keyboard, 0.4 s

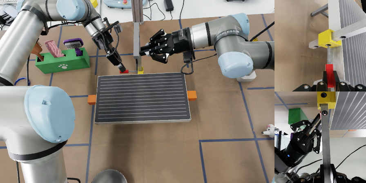R -10 522 391, -94 34 0, -1 -1 -100, 14. L -103 654 401, 49 62 -61, 1 -71 -71, 14. Camera 813, -5 91 41, 100 6 0

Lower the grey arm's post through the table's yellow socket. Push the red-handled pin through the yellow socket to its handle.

R> d1 r2 w1 j1 x14 L> d10 x14
